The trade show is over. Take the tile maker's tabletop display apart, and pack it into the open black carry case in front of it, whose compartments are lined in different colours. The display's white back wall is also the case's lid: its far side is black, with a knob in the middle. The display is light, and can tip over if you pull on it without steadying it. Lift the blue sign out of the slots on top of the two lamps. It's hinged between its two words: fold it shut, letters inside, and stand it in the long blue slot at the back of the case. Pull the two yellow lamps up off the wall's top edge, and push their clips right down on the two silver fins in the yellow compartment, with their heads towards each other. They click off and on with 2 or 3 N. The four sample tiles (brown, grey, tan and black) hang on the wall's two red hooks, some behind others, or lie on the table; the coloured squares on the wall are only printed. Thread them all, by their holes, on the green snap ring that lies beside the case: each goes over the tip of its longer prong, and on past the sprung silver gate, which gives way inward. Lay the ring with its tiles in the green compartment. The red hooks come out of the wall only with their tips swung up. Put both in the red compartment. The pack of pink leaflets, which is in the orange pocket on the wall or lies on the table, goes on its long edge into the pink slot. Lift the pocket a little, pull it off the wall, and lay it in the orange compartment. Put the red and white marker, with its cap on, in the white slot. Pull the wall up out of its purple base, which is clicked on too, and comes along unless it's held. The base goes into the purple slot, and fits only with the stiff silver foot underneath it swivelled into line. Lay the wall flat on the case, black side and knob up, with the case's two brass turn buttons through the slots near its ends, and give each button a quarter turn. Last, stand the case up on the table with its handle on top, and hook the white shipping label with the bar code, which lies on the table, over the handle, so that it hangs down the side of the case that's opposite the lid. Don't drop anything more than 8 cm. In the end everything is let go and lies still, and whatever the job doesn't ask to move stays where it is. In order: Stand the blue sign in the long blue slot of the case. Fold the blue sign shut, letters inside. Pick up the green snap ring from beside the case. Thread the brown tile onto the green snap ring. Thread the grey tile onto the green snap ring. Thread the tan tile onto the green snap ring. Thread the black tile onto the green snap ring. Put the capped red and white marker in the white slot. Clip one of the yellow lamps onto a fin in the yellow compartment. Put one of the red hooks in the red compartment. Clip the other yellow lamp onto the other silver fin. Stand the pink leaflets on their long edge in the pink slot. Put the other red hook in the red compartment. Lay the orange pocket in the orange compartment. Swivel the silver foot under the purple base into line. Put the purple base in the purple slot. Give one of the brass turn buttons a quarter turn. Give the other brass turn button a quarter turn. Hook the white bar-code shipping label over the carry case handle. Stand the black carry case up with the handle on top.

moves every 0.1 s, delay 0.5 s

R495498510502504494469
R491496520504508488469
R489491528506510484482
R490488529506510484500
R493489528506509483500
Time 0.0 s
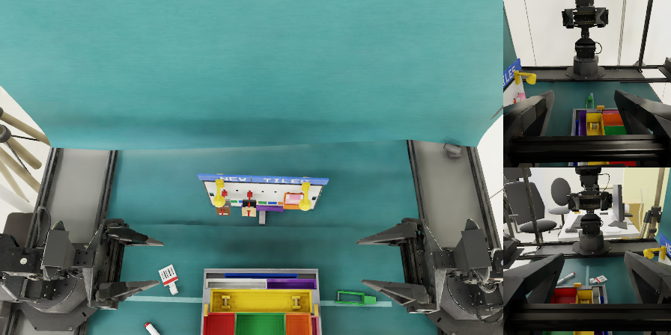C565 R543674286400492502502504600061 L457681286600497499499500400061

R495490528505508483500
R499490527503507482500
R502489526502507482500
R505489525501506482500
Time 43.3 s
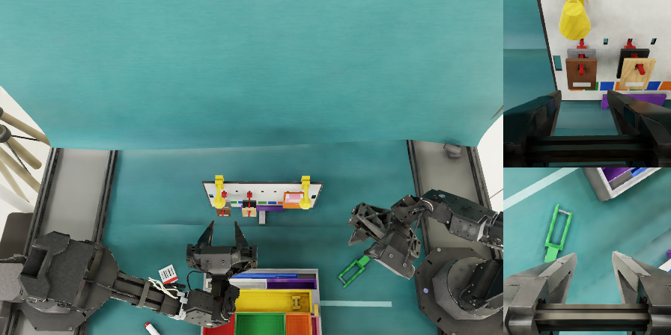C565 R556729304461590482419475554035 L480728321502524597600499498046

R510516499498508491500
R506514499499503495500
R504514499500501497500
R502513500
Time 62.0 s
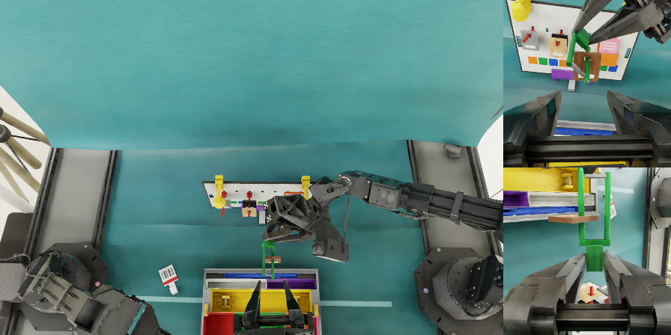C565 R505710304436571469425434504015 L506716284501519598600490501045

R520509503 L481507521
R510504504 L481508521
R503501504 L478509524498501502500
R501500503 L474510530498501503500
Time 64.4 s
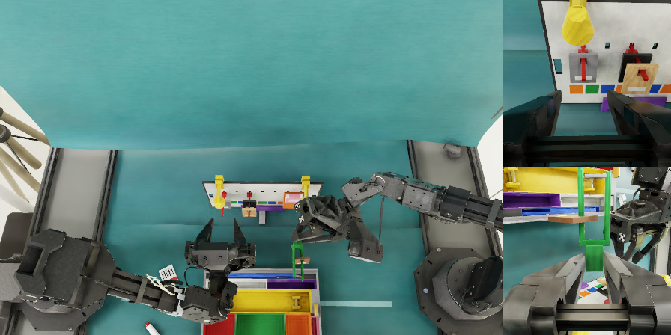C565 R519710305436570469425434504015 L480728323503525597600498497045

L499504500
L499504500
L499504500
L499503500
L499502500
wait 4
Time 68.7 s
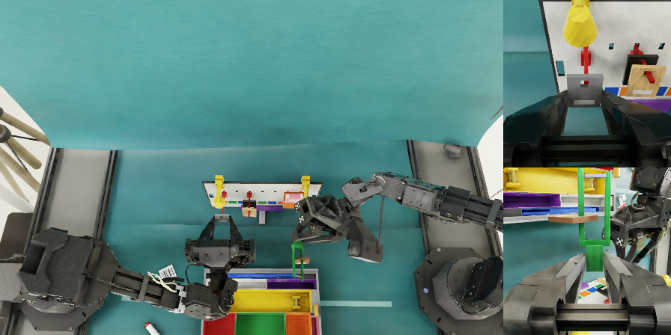C565 R519710305436570469425434504015 L479728322502525597600499499030

L521492466501500498490
R490491500500500498490 L522493462501501498490
R478480499500500497490 L522492462502501498490
R472473498500500497490 L522492462
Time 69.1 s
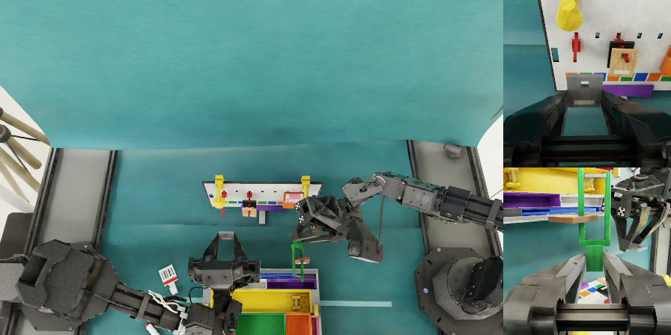C565 R519710305436570469425434504015 L483726311503524597600498498030

R470491495501499497490 L522492462501501498490
R470511496501498497490 L522491462501501497490
R471524497501499496490 L521491463501501497490
R480515498 L521491465501501497490
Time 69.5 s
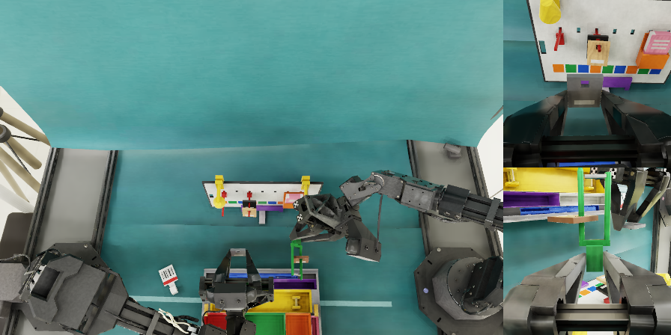C565 R517708306437572470424435505015 L491723300503523597600495498030

R490505498 L520491469502501498490
R495498498 L518492474502501498490
R497496498 L514493478
R497496498 L511494482
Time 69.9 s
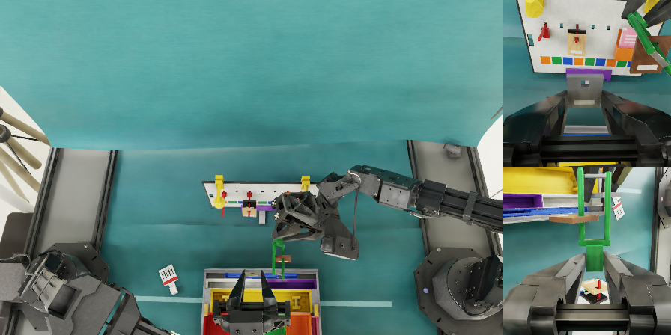C565 R507710305441575469421439505015 L499720288503521598600493498030

R497496498 L507495492
R498497498 L504496500
R499498498 L502497504
L502497506500501498490
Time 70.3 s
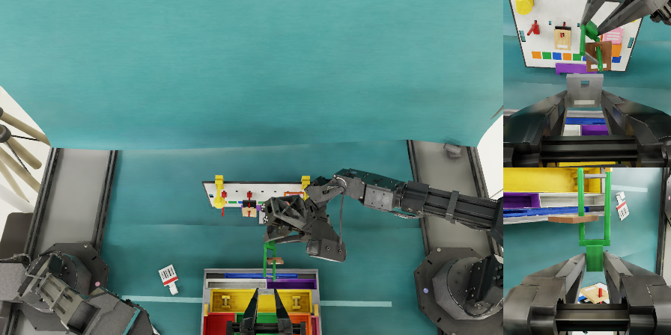C565 R505712305442576469420440505015 L505718280503520598600492498030

L501496509
L501496510
L501493509
L501491505499501497490
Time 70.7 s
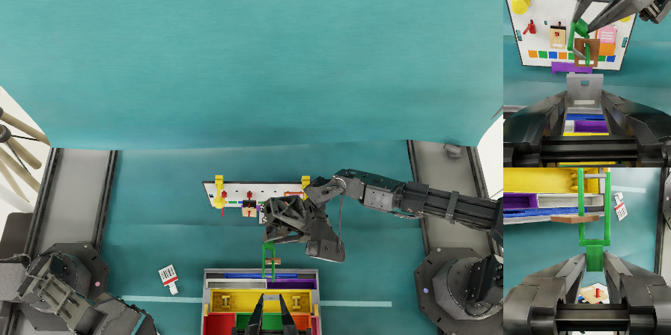C565 R505711304442575469420440504015 L507717279504519598600492497030

L501490502499501497490
L500489500500501497490
L500489500500500497490
L500490500499500497490
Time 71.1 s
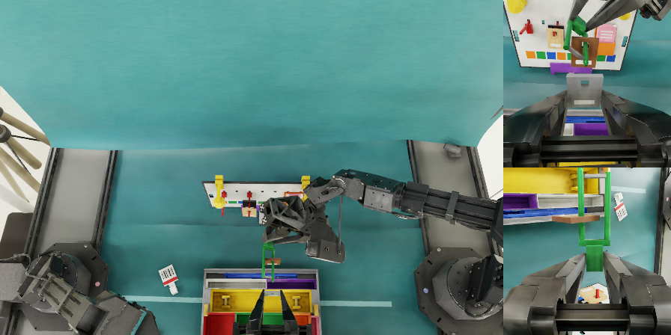C565 R505711304442575469420440504015 L507719282504519598600493497030

L500490500499500497490
L500492500
L500495500
L500498500
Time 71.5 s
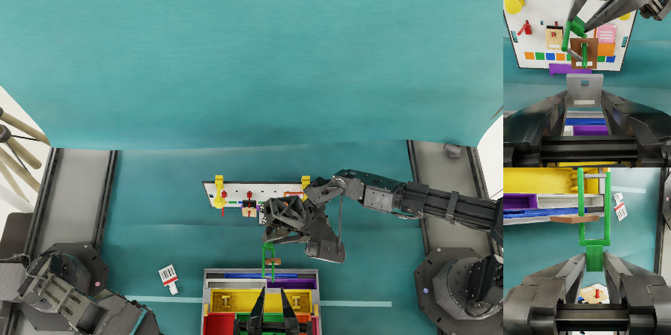C565 R505711304442575470420440504015 L508719282504518598600493497030

hold
hold
hold
hold
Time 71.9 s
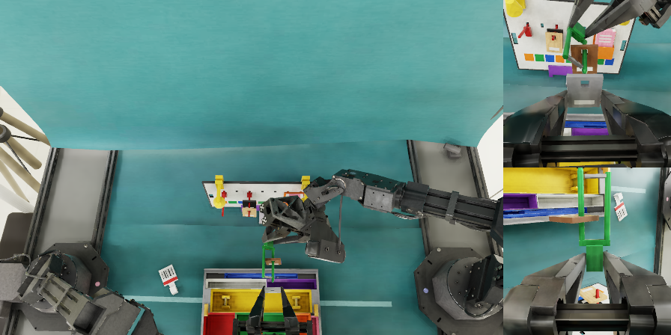C565 R505711304442575470420440504015 L508717282505519598600491497030

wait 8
L499499501
L499498503
L500498503
L501499502
L501500502
hold
L501500504
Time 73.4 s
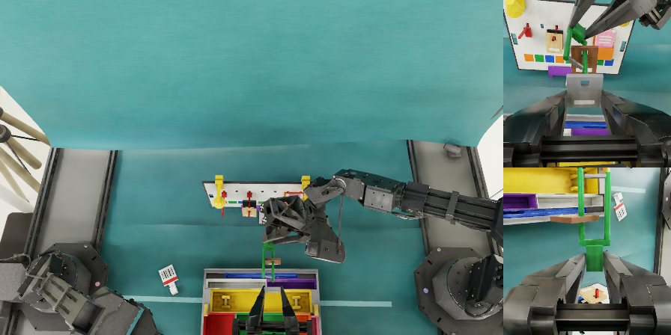C565 R505711304442575470420440504015 L507716283505519598600491497030

L501499507500498500490
L501500508
L500499509
L501499509500498500490
L500499507
L501499506
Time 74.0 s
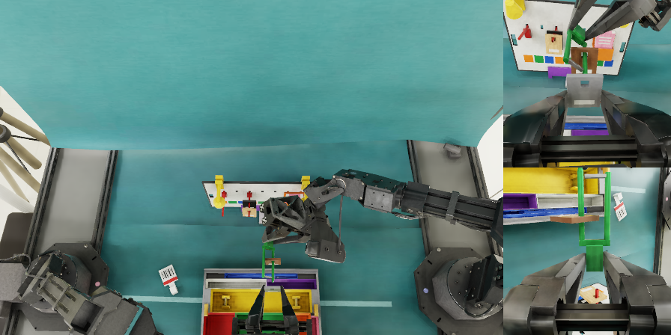C565 R505711304442575470420440504015 L507716283505519598600491497030

L501499506
L501499506
L501499506
L501499506
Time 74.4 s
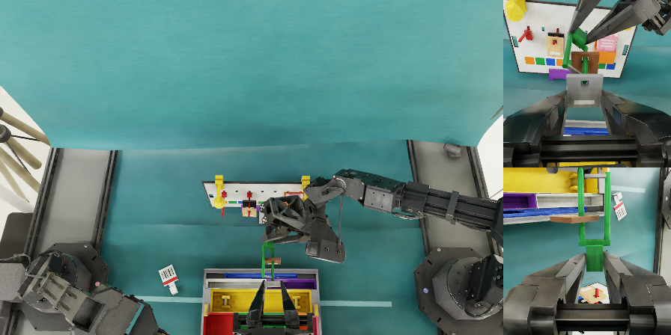C565 R505711305441575470420440504015 L507716285503519598600491499030

L500500506
L500499505
L500499504
R499500498 L500499503
R499500498 L500499503
R500501498 L500500503
R499500498 L500500503
L501499503
L500499502
L500499498
L500500495500501500490
L500500492
R500501498 L500501492
R500501498 L500500489500502500490
R500501498 L500500486500503500490
R500501498 L500500483500504500490
L499500482500504500490
L500500484500504500490
R501501502 L500500485500503500490
R501501503 L499500486
R500501503 L499500486500503500490
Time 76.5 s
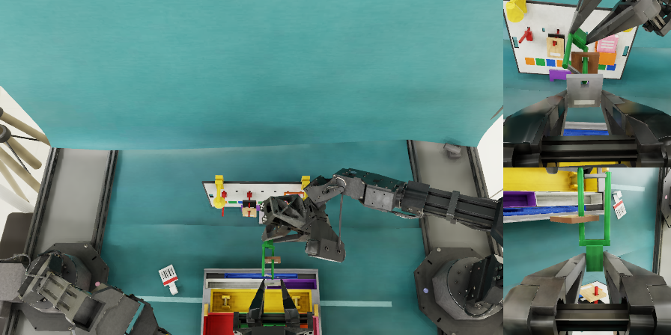C565 R504711305441575470420440504015 L507716285503519598600490499030

R500501503 L499500486
R500500503 L500501487
R500500502 L499501487
R501501503 L499501488
R501501502 L499501491
R501501503 L500501496
R501501503
R500501502
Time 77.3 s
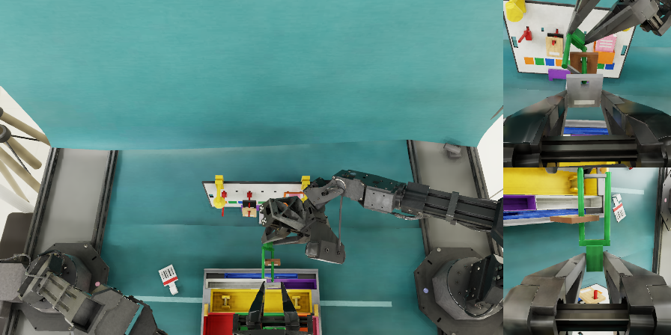C565 R504711304441575469420440504015 L508716284504519598599490497030

L500502501
hold
hold
hold
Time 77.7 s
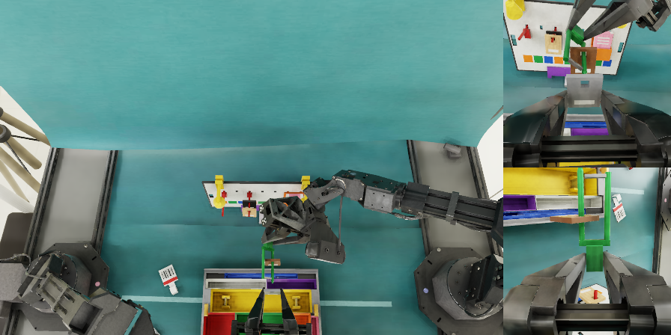C565 R504711304441575469420440504015 L507715281506519598599490496030

hold
hold
L500502501
L500504502
L500503502
L500503502
L500503502
L499503502
L499502502
L499503502
L500502502
L500502501
L500502501
L499502501
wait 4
L500500504
L501499506500499500490
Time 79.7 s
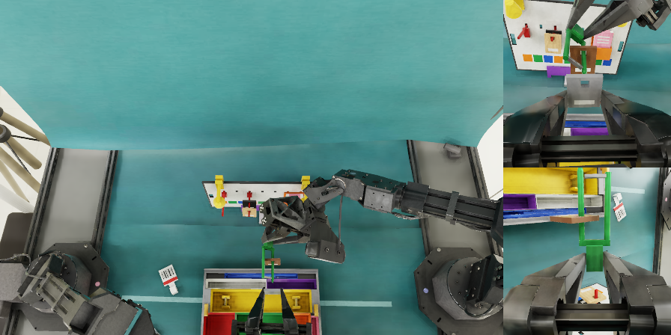C565 R504711304442575470420440504015 L507716282506519598599490495030

L501499506
L500498507500498500490
L500498507
L501498506500498499490
L501497506
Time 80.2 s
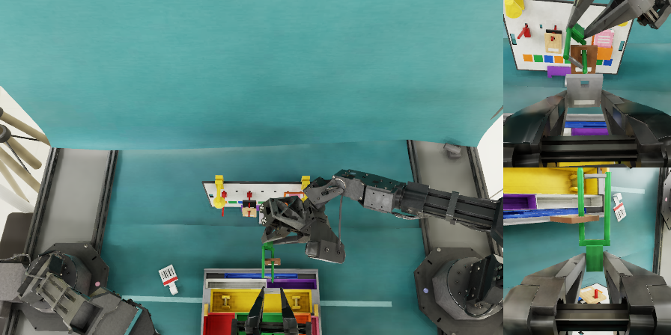C565 R504711304442575470420440504015 L507717282506519598599491496030

L501496507500498499490
L501497506
L500497504
R500501498 L500497504
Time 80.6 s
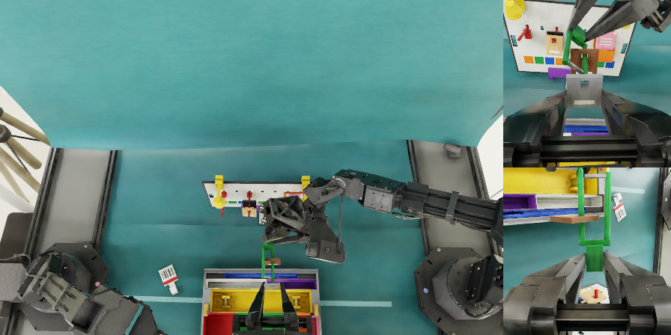C565 R504711304442575470420440504015 L507717285504519598600491498030

L500497503
L500497503
L501497503
L501497503
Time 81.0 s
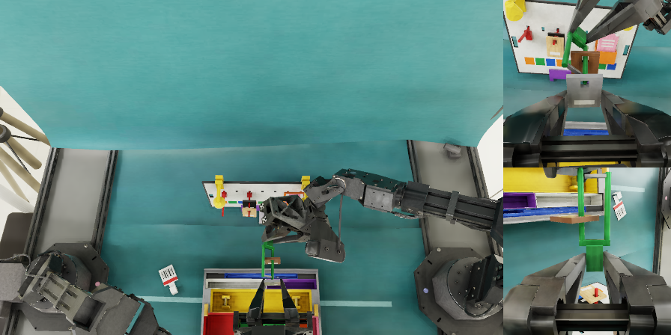C565 R504711305441575470420440505015 L507717286503519598600491499030

L501497502
L500497502
L501497502
L500497501
L501497501
L501497501
L500497501
L500497501
L500497501
L500497501
L500499501
L500498501
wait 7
L500499506
L501499511
L501501515
L500502518
L499503519
L499503518
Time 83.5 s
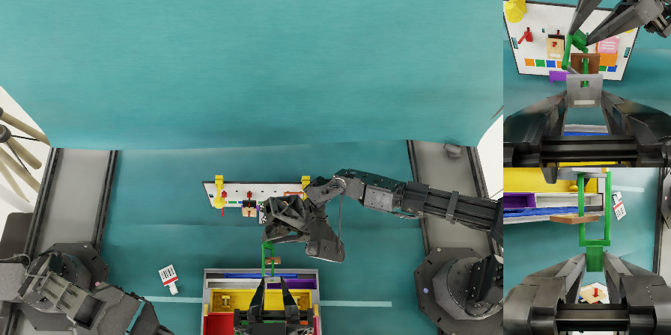C565 R504711305441575470420440505015 L508716288502519598600490500030

L499504510
L498503504
L498503498500500501517
L498503497500501501517
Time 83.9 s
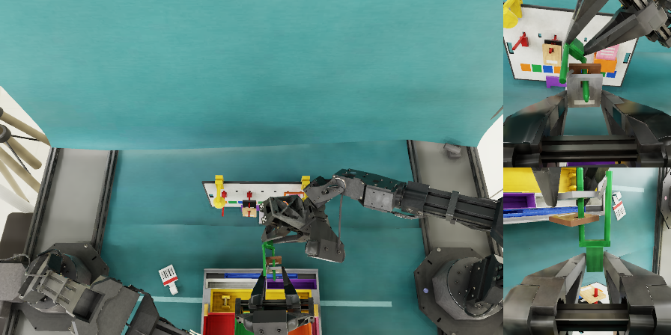C565 R504711305441575470420440505015 L508716294503518598599489499030

L498504496500501501512
R500500502 L499506493
R500499503 L500506492
R500499503 L500505494
